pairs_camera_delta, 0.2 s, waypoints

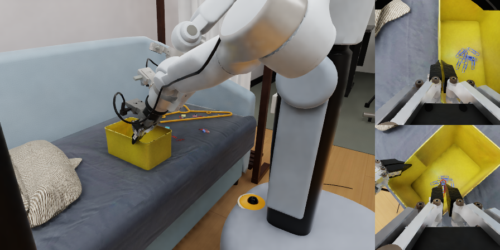R -134 -22 936, -43 89 16, -19 -27 95, 6. L -168 54 872, -47 60 64, 60 -32 74, 3. Camera 484, 0 -92 -40

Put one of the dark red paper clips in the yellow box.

R: position x=-6 y=+33 z=+6 rotation rx=-0.8 ry=-1.9 rz=+1.4 grip=-6 | L: position x=+0 y=+0 z=+0 grip=-3
